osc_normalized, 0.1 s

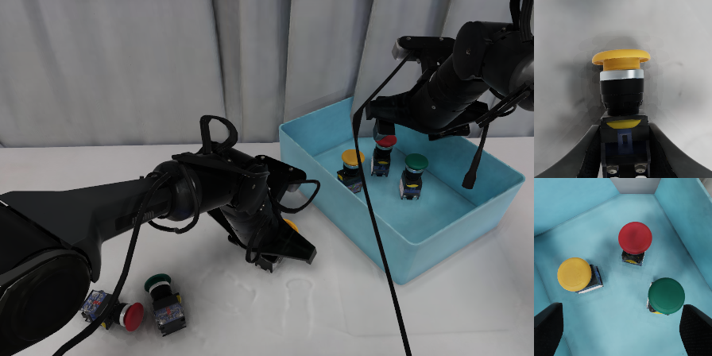R 565 -224 157, 51 13 -85, 8 -99 -10, 78. L 451 -19 28, 30 -20 -93, -54 -84 0, 27. Camera -4 -12 576, 75 -1 -67, -2 -100 -1

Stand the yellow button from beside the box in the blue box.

[-0.053, 0.042, 0.010, 0.090, 0.040, -0.003, -0.56, -0.016, 0.002, 0.062, -0.013, -0.008, -0.018, 1.00]
